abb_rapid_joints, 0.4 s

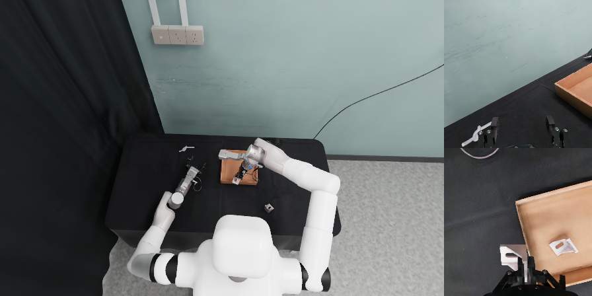R joints 108 12 -125 -72 80 41 34, 494 -11 130, 7 28 -96, 97 -25 0, 6. L joints -11 34 26 -81 -16 -6 0, 583 209 90, 94 -33 -11, -34 -89 -30, 70. Camera -115 44 1337, 54 2 -84, 5 -100 0
T_ROB_R: MoveAbsJ [107.9,12.4,-125.3,-72.4,79.8,41.2,34.1], vmax, fine, tool0;
T_ROB_R: g_MoveTo 6.4;
T_ROB_L: MoveAbsJ [-10.9,34.0,26.3,-81.3,-15.8,-6.5,0.0], vmax, fine, tool0;
T_ROB_L: g_MoveTo 70.0;

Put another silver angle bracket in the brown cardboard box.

T_ROB_R: MoveAbsJ [93.3,4.8,-126.1,-45.9,76.2,25.9,41.4], vmax, fine, tool0;
T_ROB_R: g_MoveTo 0.0;
